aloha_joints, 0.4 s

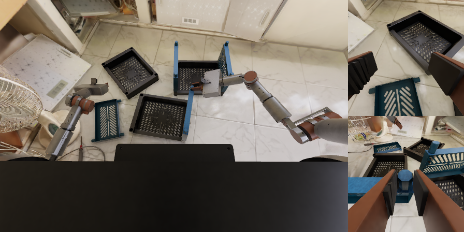R joints -74 70 74 -71 84 60 -81, 610 -115 254, 15 84 -51, 98 -17 0, 20. L joints -81 -90 91 -100 14 44 -20, 661 465 199, 74 1 -67, 1 -100 -1, 72. Torso joints 28. Base. Head 0 68. Camera 154 -1 941, 37 1 -93, 0 -100 0
[-1.405, -1.571, 1.592, -1.752, 0.243, 0.774, -0.349, 1.00, -1.289, 1.224, 1.285, -1.240, 1.461, 1.050, -1.414, 0.28, 0.028, 0.000, 0.000, 0.000, 0.000, 1.188]

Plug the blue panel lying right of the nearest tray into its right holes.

[-1.405, -1.571, 1.592, -1.752, 0.243, 0.774, -0.349, 1.00, -1.292, 1.228, 1.286, -1.228, 1.463, 1.047, -1.431, 0.00, 0.028, 0.000, 0.000, 0.000, 0.000, 1.186]
